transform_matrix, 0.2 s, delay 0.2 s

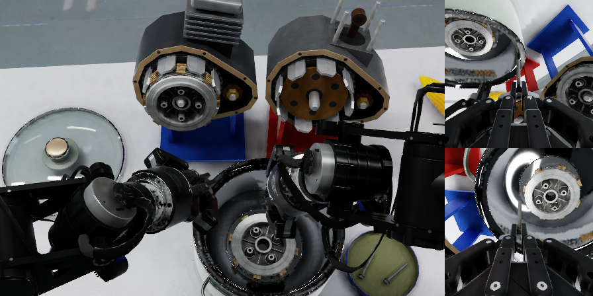R 390 6 182, 25 22 -94, -97 0 -26, 9. L 393 101 225, 51 -37 -78, 74 65 17, 10. Camera 96 67 902, 46 1 -89, 3 -100 0
right matrix: 0.059 -0.967 0.249 0.390 -0.976 -0.004 0.217 0.006 -0.209 -0.256 -0.944 0.182; gripper: 0.009
left matrix: -0.441 0.742 0.505 0.393 0.666 0.648 -0.370 0.101 -0.602 0.173 -0.780 0.225; gripper: 0.010

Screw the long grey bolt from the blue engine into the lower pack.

right matrix: -0.222 -0.966 0.131 0.372 -0.937 0.249 0.245 -0.023 -0.269 -0.068 -0.961 0.158; gripper: 0.000
left matrix: -0.532 0.797 0.286 0.377 0.755 0.600 -0.265 0.071 -0.383 0.075 -0.921 0.215; gripper: 0.000
